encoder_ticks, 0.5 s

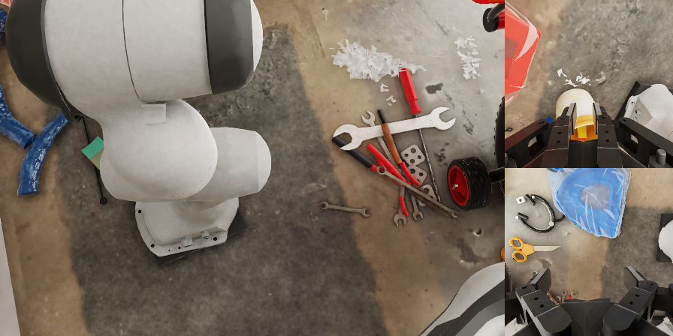R joints -1 -41 1 -154 0 112 45, 326 -211 320, -1 -2 -100, -100 0 1, 85. L joints 69 -9 1 -145 8 112 4, 91 537 198, -26 -32 -91, 30 -92 24, 21. Camera 16 -5 1072, 10 23 -97, 92 -40 0
2036,1583,2057,301,2046,3320,2558,85,2835,1940,2054,400,2140,3319,2098,21

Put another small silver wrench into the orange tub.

2036,1583,2057,301,2046,3320,2558,85,2621,1955,2011,329,2113,3463,1988,21
